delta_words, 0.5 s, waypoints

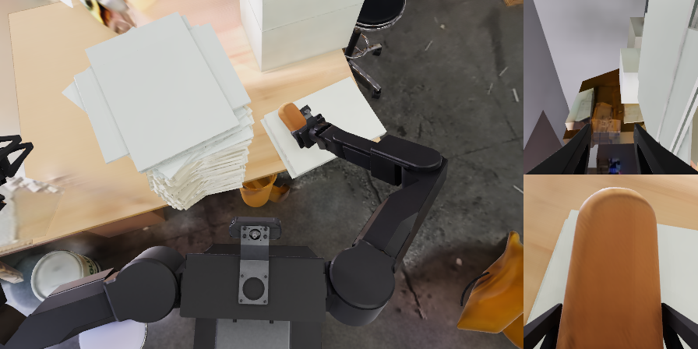R 142 1145 532, -44 72 54, 78 1 62, 75. L -487 658 271, 85 0 53, 0 100 0, 34. Camera 1223, 0 95 30, 100 0 0

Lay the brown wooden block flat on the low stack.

R right 82 down 8 away 4 cw 3 tipright 1 close 40 L tipaway 0 open 1
